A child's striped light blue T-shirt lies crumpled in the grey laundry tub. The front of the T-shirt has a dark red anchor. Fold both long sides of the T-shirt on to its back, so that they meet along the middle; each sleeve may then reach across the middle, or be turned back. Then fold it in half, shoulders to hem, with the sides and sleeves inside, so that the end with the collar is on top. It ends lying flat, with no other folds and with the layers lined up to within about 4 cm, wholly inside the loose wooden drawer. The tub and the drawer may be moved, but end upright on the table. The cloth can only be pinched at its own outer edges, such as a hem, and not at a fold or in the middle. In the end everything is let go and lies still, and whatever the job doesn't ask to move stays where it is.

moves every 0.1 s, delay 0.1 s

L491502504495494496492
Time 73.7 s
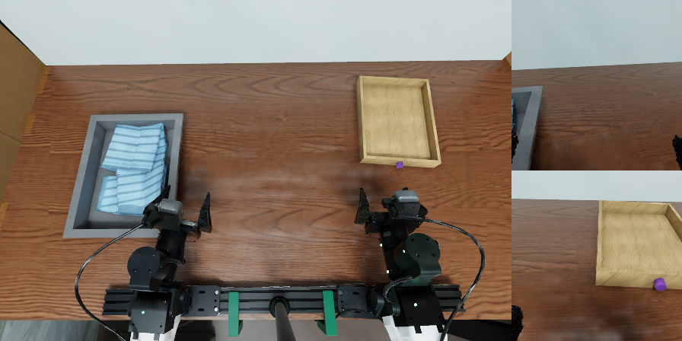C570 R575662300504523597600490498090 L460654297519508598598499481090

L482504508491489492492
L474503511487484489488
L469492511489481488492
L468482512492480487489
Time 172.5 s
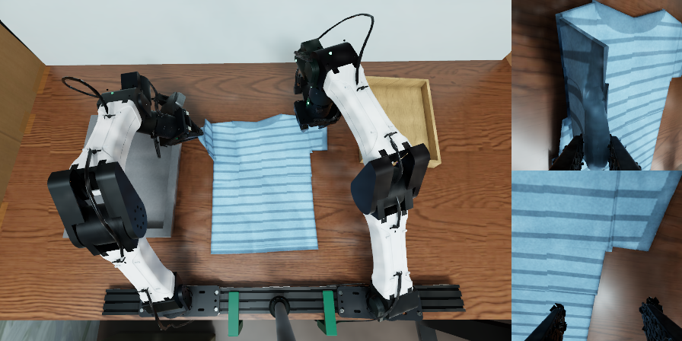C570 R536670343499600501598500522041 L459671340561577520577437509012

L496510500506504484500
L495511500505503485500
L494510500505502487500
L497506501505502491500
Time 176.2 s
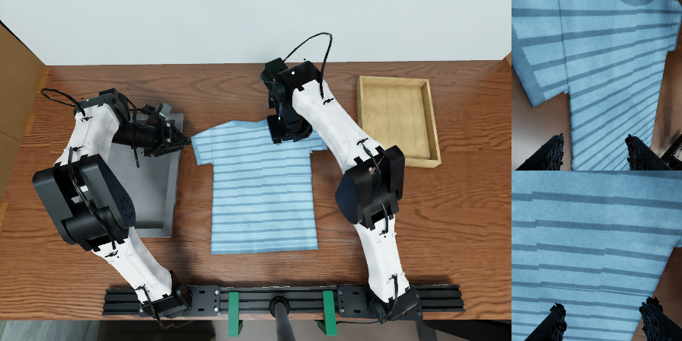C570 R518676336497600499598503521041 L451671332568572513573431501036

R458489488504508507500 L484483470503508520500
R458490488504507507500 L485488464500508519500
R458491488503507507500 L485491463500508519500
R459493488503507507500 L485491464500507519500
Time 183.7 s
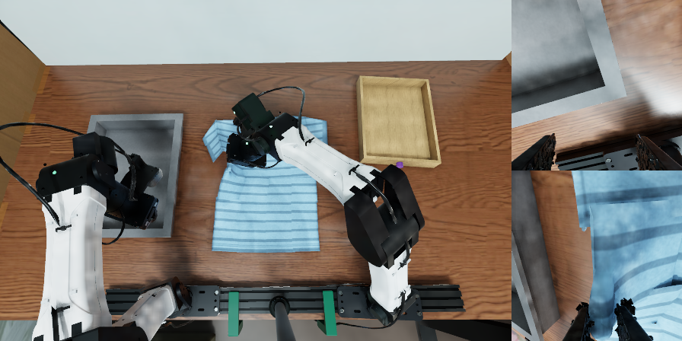C570 R482674323442581508581558501012 L435658282501600500595499468044

R524463496501496520490
R523474496502495519490
R525483496504495520490
R527486497503496519490
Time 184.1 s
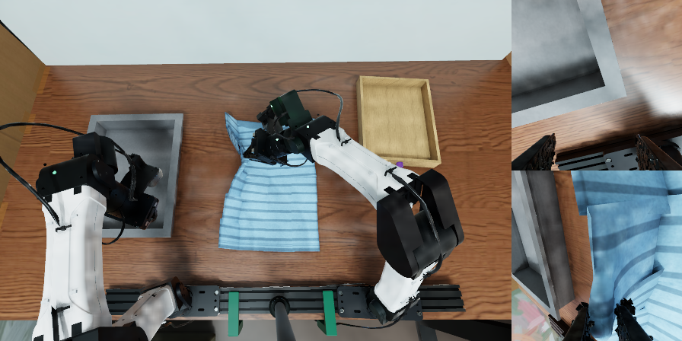C570 R492671324427569507569573499012 L435658282501600500595499468044

R525495498503497516490
R518500498504496513490
R515504497504496511490
R510499499504496508490
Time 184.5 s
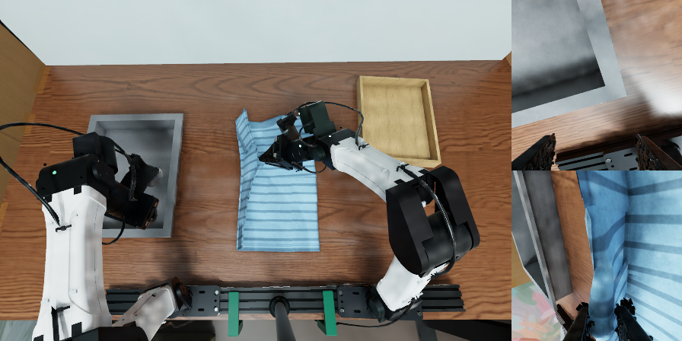C570 R502676324419559507559581498012 L435658282501600500595499468044

R506503499503496506490
R502507500503497504490
R502512500502497503490
R502511500501498502490
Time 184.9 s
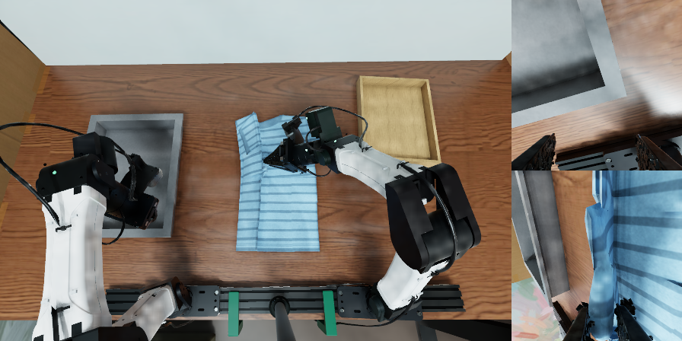C570 R504680323417555507556583501012 L435658282501600500595499468045

R502507502502498503490
R501503502502499503490
R501502502502499503490
R501503502
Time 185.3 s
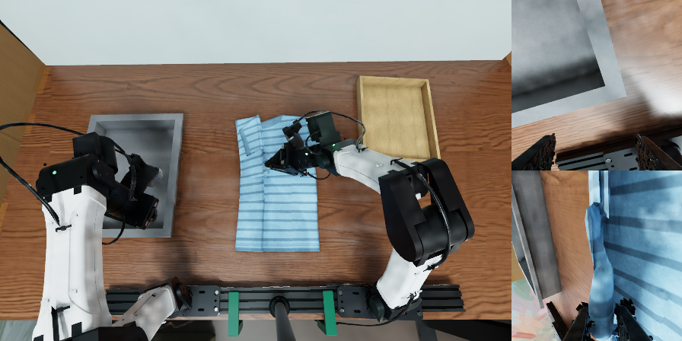C570 R505684323417555507555583501011 L435658282501600500595499468045

R502503502
R502503502
R501499502
R500496503
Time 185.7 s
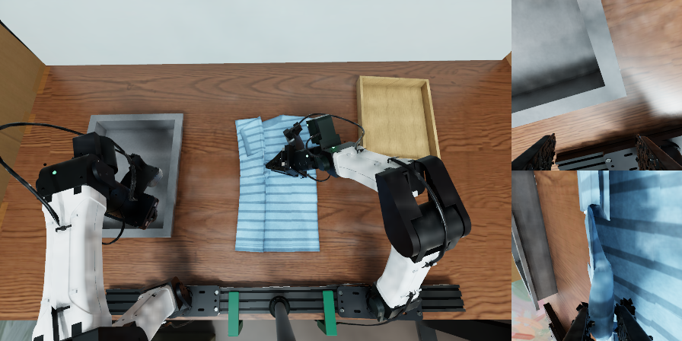C570 R505687323417555507555583501011 L435658282501600500595499468045

R499494503502498502490
R499494503502498502490
R499494503502499502490
R499494503
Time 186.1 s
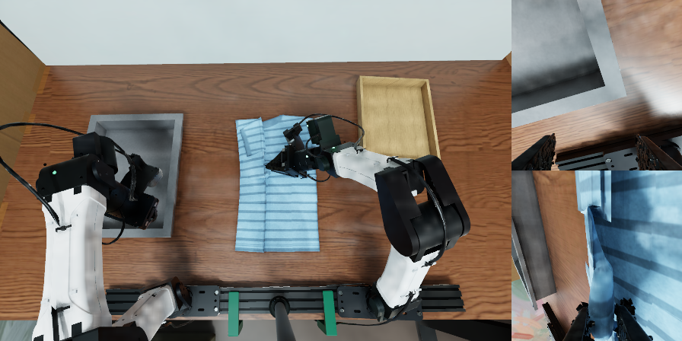C570 R505687323417555507555583501011 L435658282501600500595499468045

R499494503
R499494503
R499495503
R499496503
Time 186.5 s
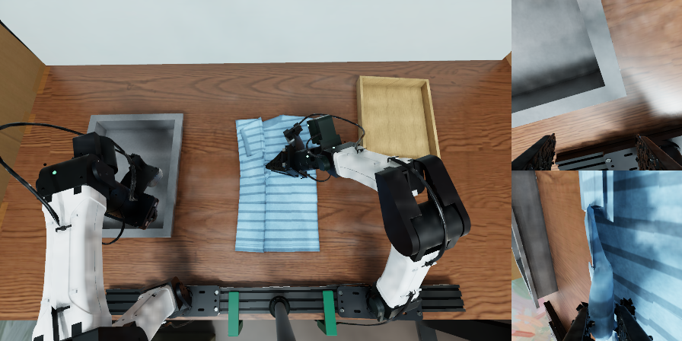C570 R505687322416554506554584502011 L435658282501600500595499468045

R499496504
R499496504
R499496504
R499497503
R500498502
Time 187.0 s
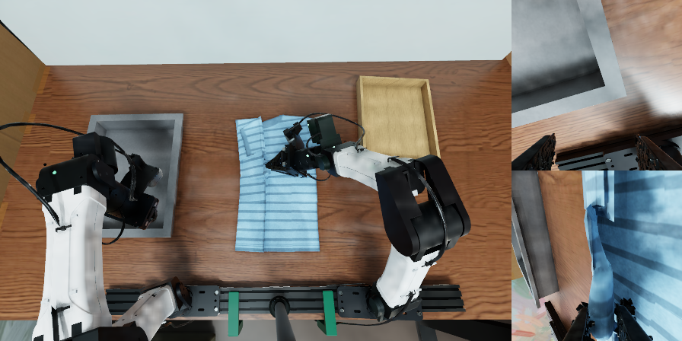C570 R505686323416554506554584502011 L435658282501600500595499468045

hold
hold
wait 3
R500499500500500500525
R500499500500500500525
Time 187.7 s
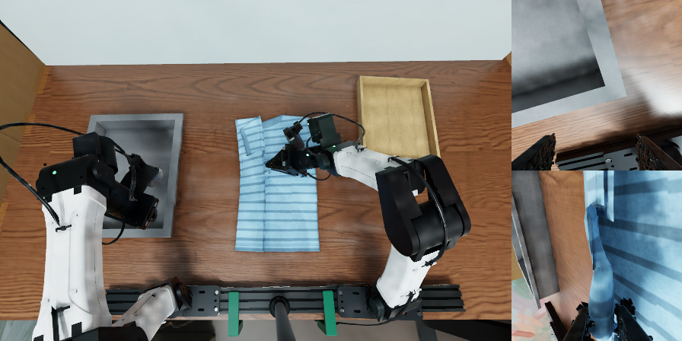C570 R505686323416554507554584503014 L435658282501600500595499468045

R500500500500500500518
hold
hold
hold
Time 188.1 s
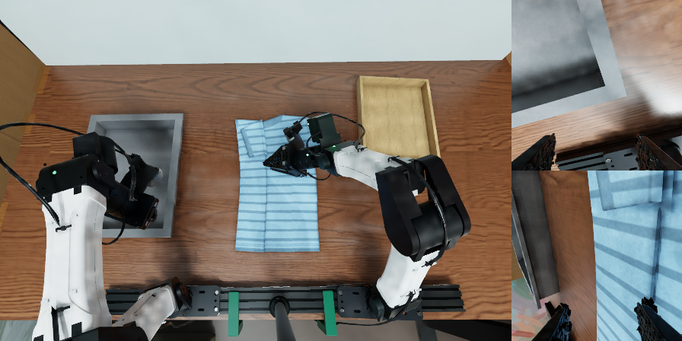C570 R505686323416553507554584503035 L435658282501600500595499468045

R506487500500500495500 L514502505500498500500
R512473501501501491500 L528504511500497499500
R516460506505502488500 L537506514500495498500
R511462512510502491500 L526506511500493498500
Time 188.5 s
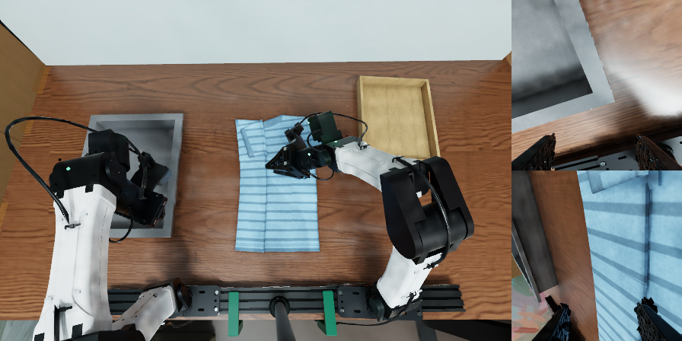C570 R508684321419559502559581497035 L441658284501600500594499465045

R520474518510502489505 L526508513500491498500
R531489517506503486505 L531510515499491498500
R540494521505503484500 L538511518499491498500
R530494519507502487500 L527508514499491498500
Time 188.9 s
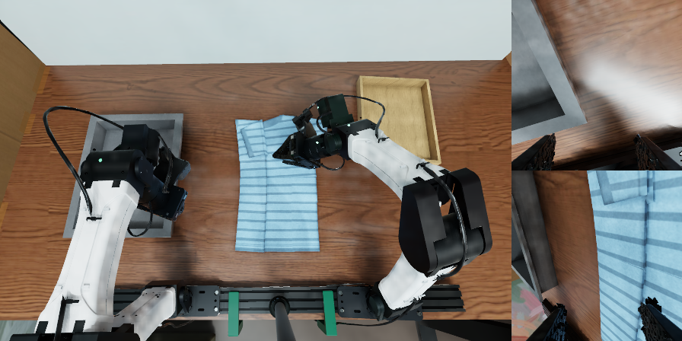C570 R514675325425566506566575498039 L451660288502600500594498467045

R529497519507501487500 L527507515500490498500
R533503516504501485500 L531506518501491498500
R540504520504502483500 L538506521501491498500
R532507517503501486500 L528503518501491498500
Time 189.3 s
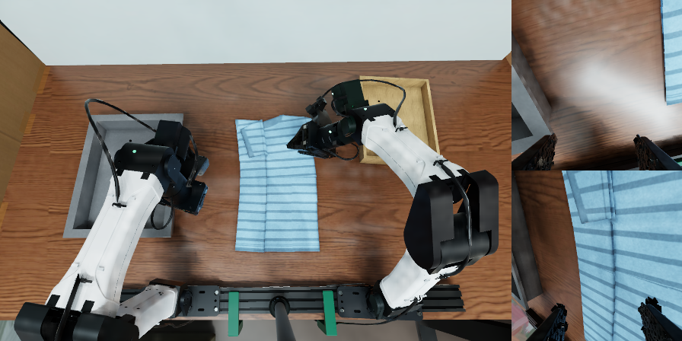C570 R524671331433574511574567500039 L462663290504600499595496471045

R532511516502501485505 L529500521503491498500
R535512515501501484505 L533500524503491497500
R541511519501502483500 L541502527503492497500
R533510515501501486500 L530502521502492498500
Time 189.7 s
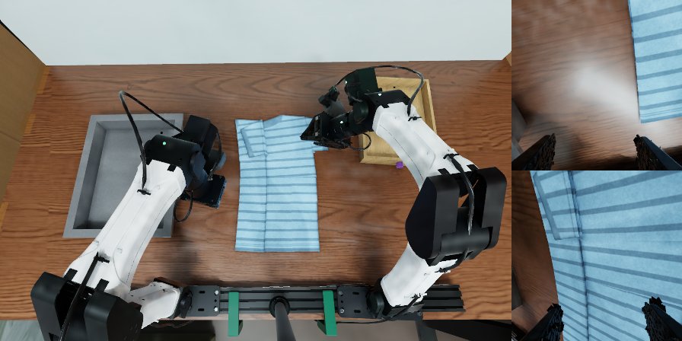C570 R534670336443581514582557501044 L472665295505600499597495475045

R533510515501501485500 L531502520502492498500
R535511514500501484500 L534501523503492497500
R542510518500502482500 L542503526503493497500
R534511514499502485500 L531502520502493498500
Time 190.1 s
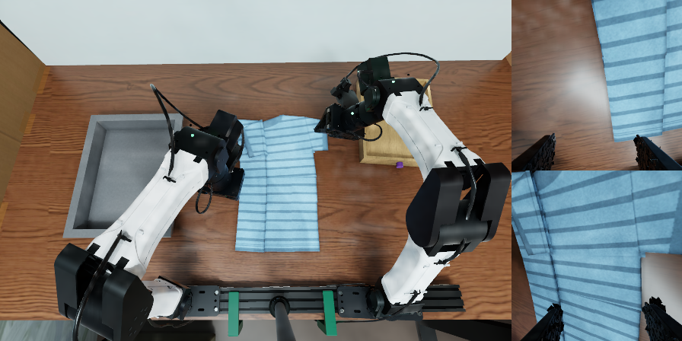C570 R545670342453587517588547500044 L482667299507600500597493478045

R535511514499502485500 L531503520502493498500
R537511514499501484500 L535502523503492497500
R543510517500502482500 L543504526503493497500
R535510512499502485500 L532503520502494498500
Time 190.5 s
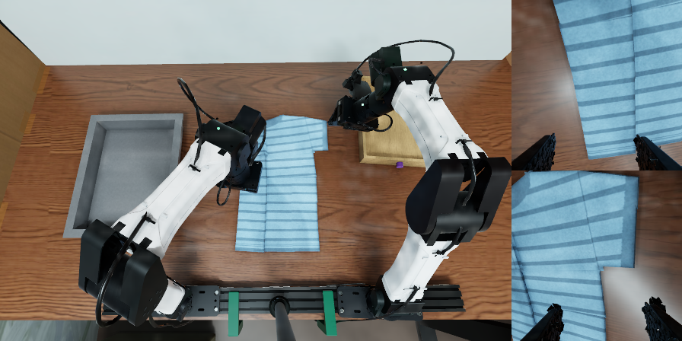C570 R555670348465592519593536499044 L493668304508600501598492482045

R534514512499502484500 L532504520502493498500
R536518513498502484500 L536503522503493497500
R542521515498503482500 L543505525503493497500
R535519509497502485500 L532504519502494498500
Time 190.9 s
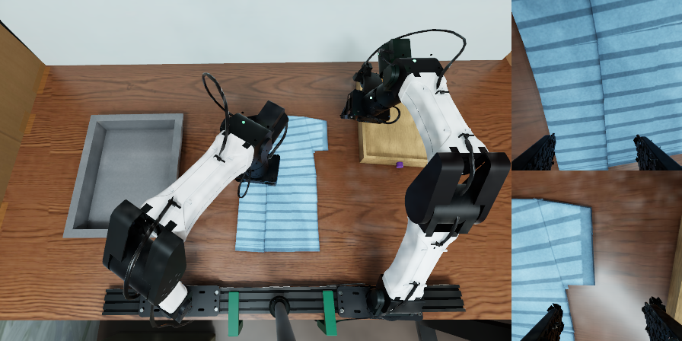C570 R565671353477595522597524498044 L504670308510599502598491485045

R532525508498502484500 L532505520502493498500
R530531509498502483500 L536504523502493497500
R532539511498503482500 L543506524502493497500
R527535505497503485500 L532507518501495498500
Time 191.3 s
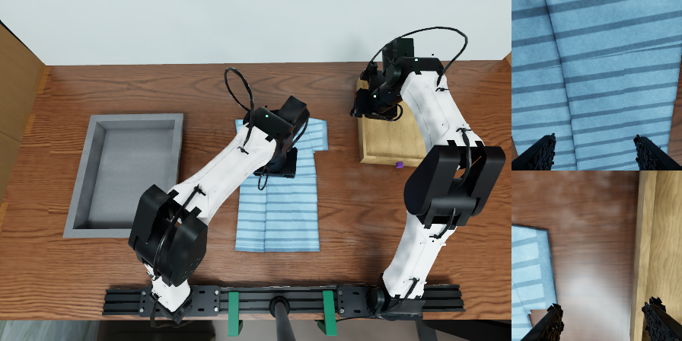C570 R573677358489596524599512497044 L514671313512599504599489488045

R520525499496503489500 L531510517501494498500
R512516494496502493500 L534512519501494498500
R508514494496501495500 L538515520501494498500
R507514494496501496500 L530515515501495499500
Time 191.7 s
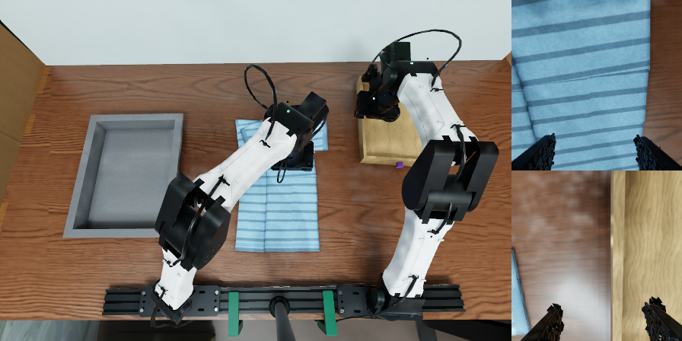C570 R577680360496597525600505496044 L525674318514599505599487492045

R506514494496501496500 L523516512501495499500
R506514494496502496500 L519516513501495498500
R505514494496501497500 L518516514502495498500
R503512494496501498500 L516516512501496499500
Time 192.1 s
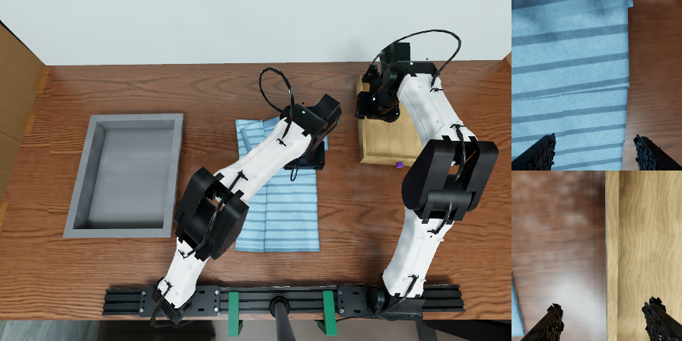C570 R579681360499597524600503495044 L531679320514599505599486494045

R502508496 L515514510501497499500
R501503498 L514511510502497498500
L513510510502497498500
L512510509502497499500
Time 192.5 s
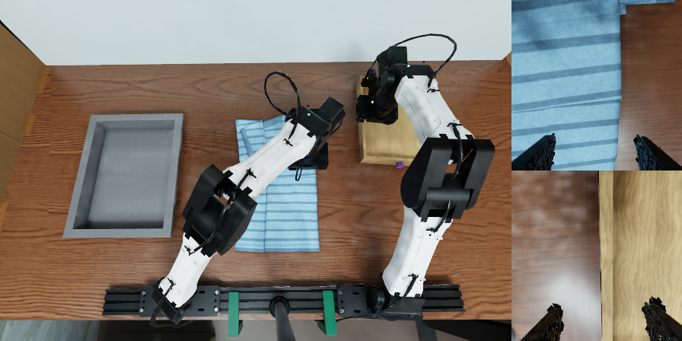C570 R579684359500598521600501495044 L534682321515599505599485496045

L512511509501497499500
L512512509
L510509509
L509506509
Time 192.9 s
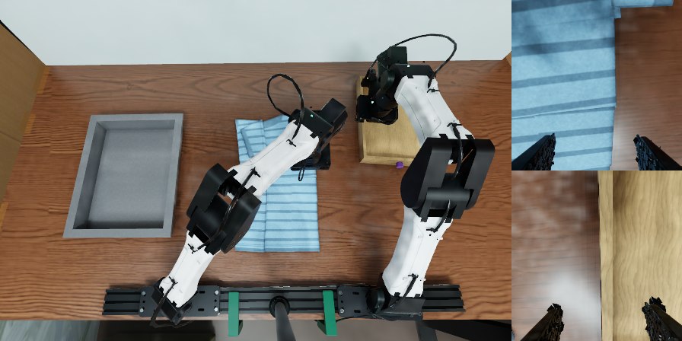C570 R579684359500598521600501495044 L536685322515599505599485497045

L508504508
L507504508
L506504507
L506504507
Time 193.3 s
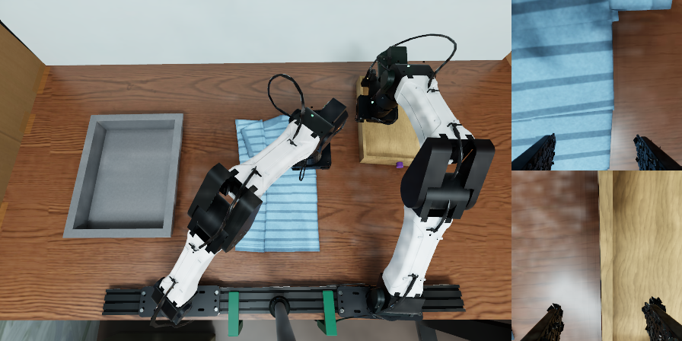C570 R579684359500598521600501495044 L537685322515599506599485498045

L505504505
L503503503
L502501502
hold
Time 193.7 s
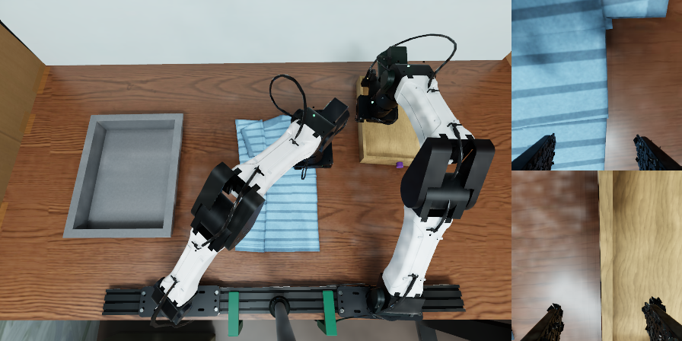C570 R579684359500598521600501495044 L538686323516599506599484499045

hold
hold
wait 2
R500506500 L502506506500498500500
R501512500 L505512511500495500500
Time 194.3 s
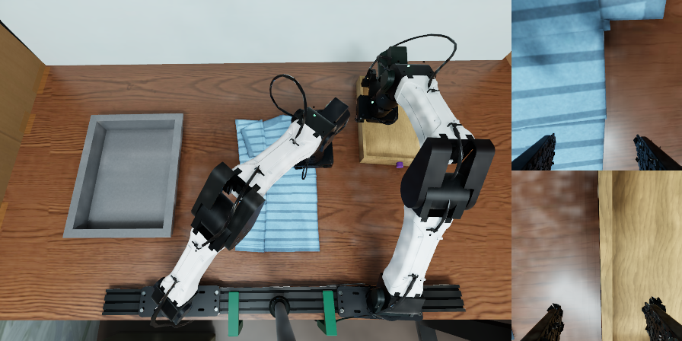C570 R579684358500598521600501495044 L539686324516598507599484499045

R503517501 L505516512500495500500
R503518502 L502518510500494501500
R503520502 L499515507500496501500
R502519501 L498512505
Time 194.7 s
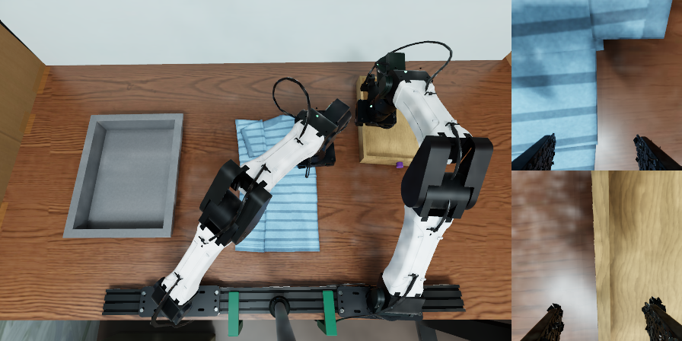C570 R580689358500598521600501494044 L541691327517598507599483503045

R502514502 L497508503
R501508502 L495509501
R501503503 L493512499
R500501504 L492515497499499503500
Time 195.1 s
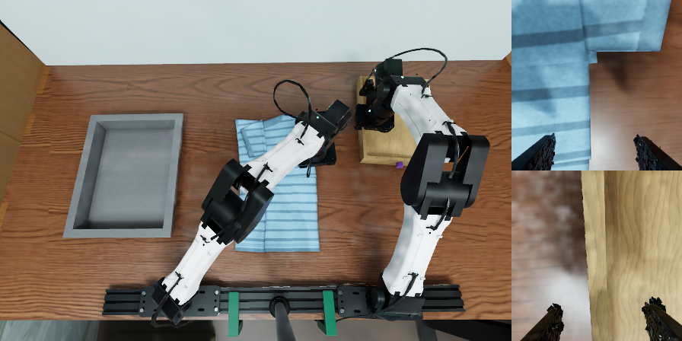C570 R581693357501598520600501494044 L543693328518598509598481504045

R500501504 L489518494498499504500
R500501504 L488518493498499504500
R500501504 L486518492498499504500
R500501503 L487514493498499503500
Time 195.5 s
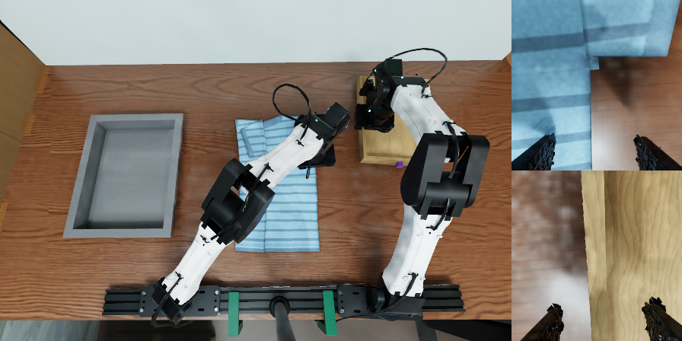C570 R581693358501598520600501494044 L542696328519598510598481504045

L488510494498499503500
L488511493497500504500
L488511492497500504460
L488510492497500504460
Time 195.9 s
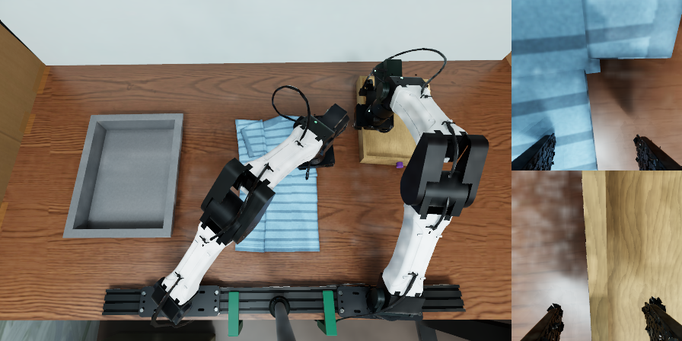C570 R581694358501598520600501494044 L542696329518598511598481504033

L490509492497500503479
L491507493497500503489
L492507493497500502489
L492507493497500502489
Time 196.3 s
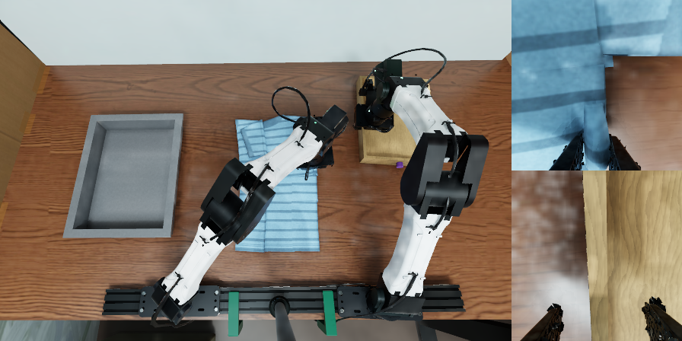C570 R581694358501598520600501494044 L542697328518598511598482504012

L492507493497500502490
L492507493497500503490
L492507493497500503490
L492507493497500503490
L492507493497500502490
L492507493497500502490
L492507493497500503490
L492507493497500503490
R500499500501500500460 L492492493498500496490
R500499500501500500460 L491477493498500490490
R500499499500500500480 L491472493497500489490
R500500498499500500493 L489459497498500485490
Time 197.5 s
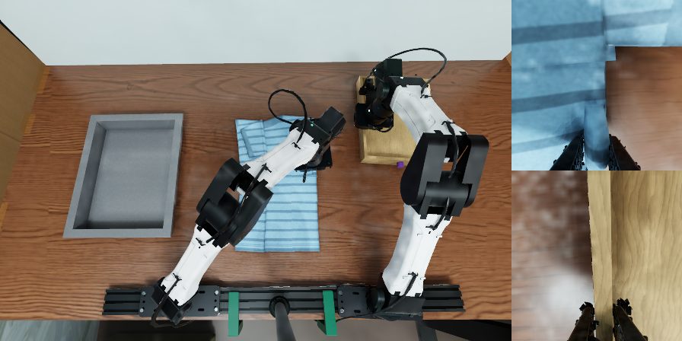C570 R581694359500598522600501494008 L540697326521597509597478505012

R500500498500500500493 L490446501501501481490
R500500498500499500493 L491445501502501482490
R500500498 L489443501503502481490
R500500498 L486446499502502480490
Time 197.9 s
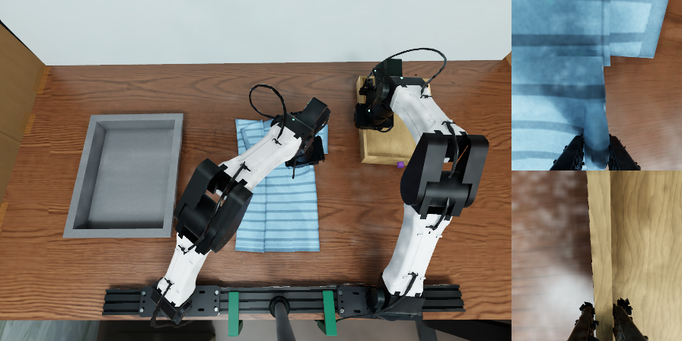C570 R581694359500598522600501494008 L537686327536593509593464507011

L484452497501503482490
L480451497501503481490
L477451496502503479490
L478455495502503481490
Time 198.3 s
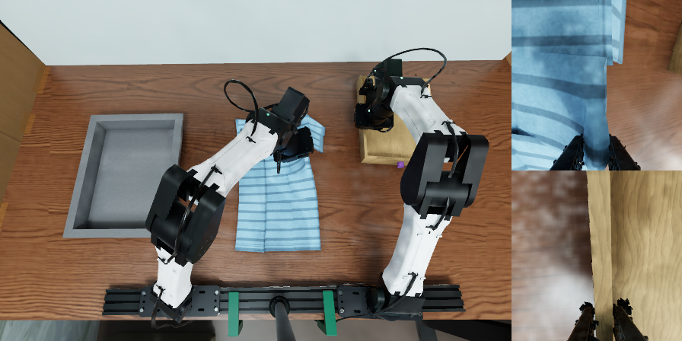C570 R581694359501598522600501494008 L531675328551586510585449508011

R499489497500500500493 L473459495503503480490
R497479496499501500493 L470463494503504478490
R497476497 L473470493502504481490
R485475493501507500493 L471480494503504482490
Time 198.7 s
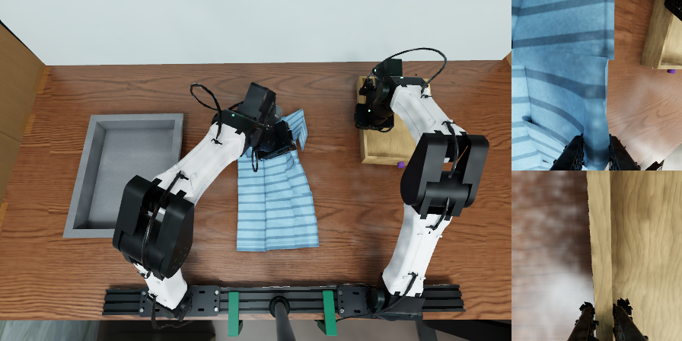C570 R581693358501598520600501494008 L521668328565575512574434509012

R473477490503513500493 L470489492504505481490
R468477486503517500493 L468494491503505482490
R462478486504520500493 L471502492503505485490
R464479487505521499493 L477508492504505487490
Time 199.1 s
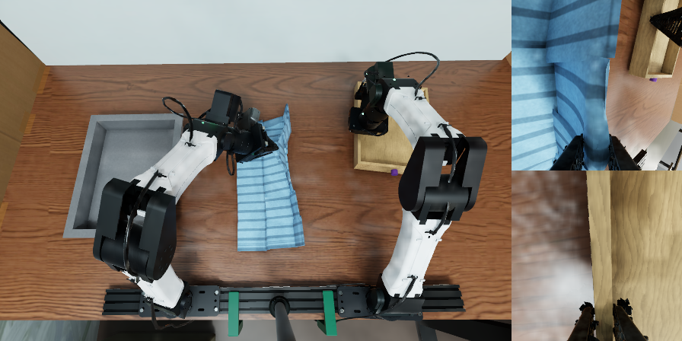C570 R574692352502599516599501487008 L510670329576564513563423510012

R466479487505523499493 L480515492504505489490
R467479487505524498493 L484525492503504492490
R469479488506523498493 L489533493501504494490
R472479489506522497493 L492535491499503496490
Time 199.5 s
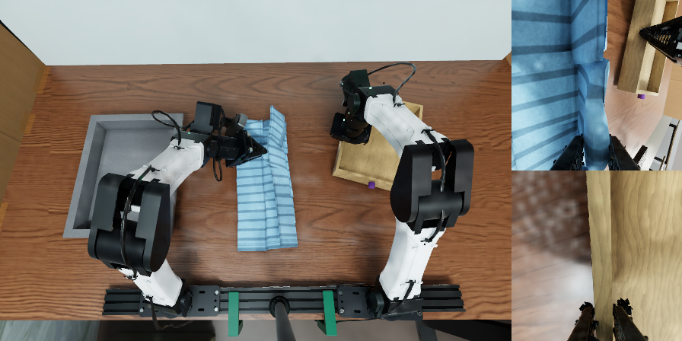C570 R562692346504599515595500470008 L504676329581557514557418505012

R481479493506518497493 L493525492500503497490
R486483496506516497493 L495511494500502497490
R489485496506515496493 L497501496501502497490
R489487497506513496493 L498498496501502497490
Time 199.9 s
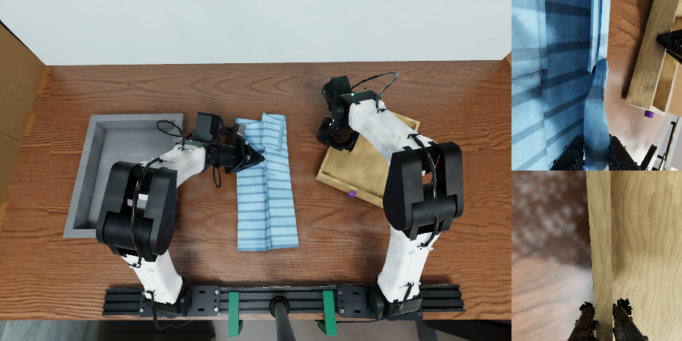C570 R555692342506599514590500457008 L503685327582556513556417506012

R490488497506511496493 L498498496501502498490
R494487499505509497493 L498498496
R498489500505507497493 L497498496
R500491501504505497493 L498499496
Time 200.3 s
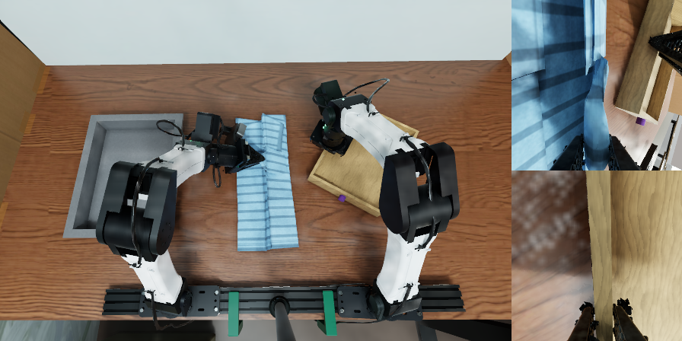C570 R551693340509599515586500450008 L503685327582556512556417505012

R501493501504504497493 L499499497
R501496501503503497493 L500498498
R501498500503503497493 L500498499
R501498500503503497493
